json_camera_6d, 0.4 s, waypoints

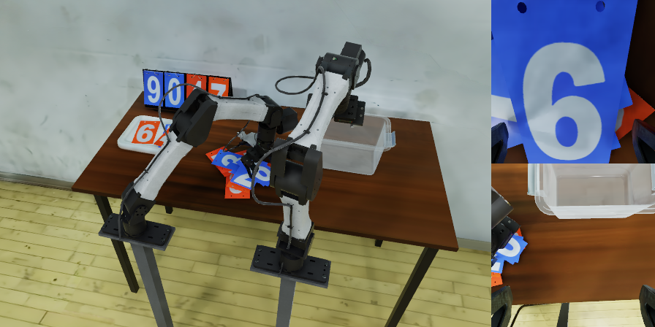R 233 -116 1060, 12 33 94, 97 16 -18, 98. L 54 16 1330, -7 71 70, 74 -44 51, 97. Camera 943, 0 -74 -68
{"right": {"position": [0.233, -0.116, 1.060], "rotation": [0.206, -0.930, 0.305, 0.972, 0.157, -0.178], "gripper": 0.098}, "left": {"position": [0.054, 0.016, 1.330], "rotation": [-0.671, -0.553, 0.494, 0.738, -0.438, 0.513], "gripper": 0.097}}

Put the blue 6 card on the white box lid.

{"right": {"position": [0.233, -0.116, 1.060], "rotation": [0.206, -0.930, 0.304, 0.971, 0.157, -0.178], "gripper": 0.098}, "left": {"position": [0.049, 0.023, 1.336], "rotation": [-0.669, -0.565, 0.483, 0.737, -0.424, 0.526], "gripper": 0.097}}
